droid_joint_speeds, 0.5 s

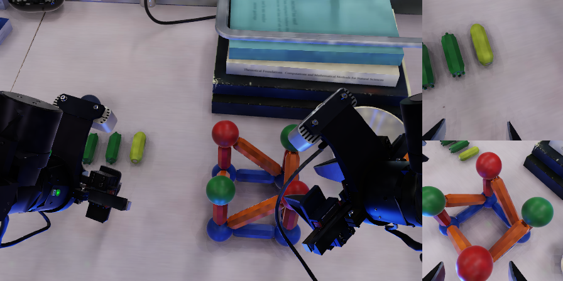R joints 24 73 44 -13 -20 -20, 302 -99 127, 48 59 -65, 79 -61 3, 49. L joints -22 86 38 2 0 -4, 342 155 44, 60 -28 -75, -33 -94 8, 48. Camera -41 -26 609, 63 6 -77, 10 -100 0

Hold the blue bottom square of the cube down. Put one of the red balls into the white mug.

[0.16, 0.57, 1.06, -0.91, 0.20, -0.09, 0.44, -0.30, -0.02, -0.36, 0.66, -0.03, 0.03, 0.44]
